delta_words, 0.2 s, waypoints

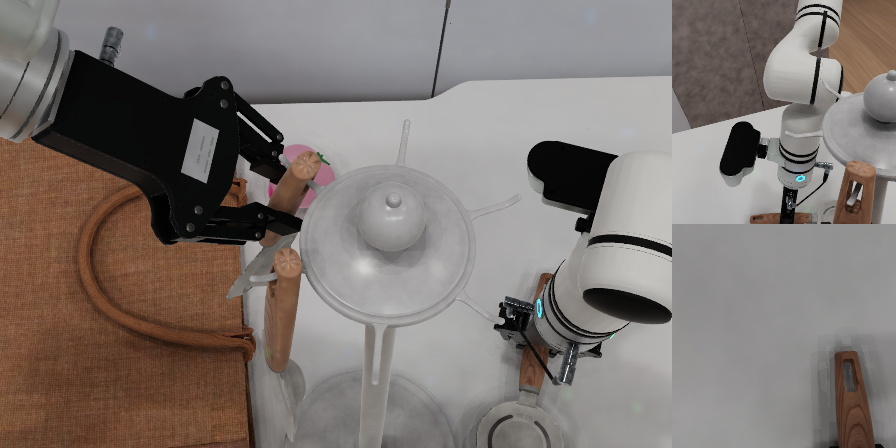R 182 744 287, 5 98 19, 96 1 -28, 23. L -30 419 246, 76 65 -3, -17 14 -98, 22. Camera 774, 0 88 48, 100 0 0

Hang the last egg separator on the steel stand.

R left 1 up 16 away 2 tipaway 0 close 23 L close 22
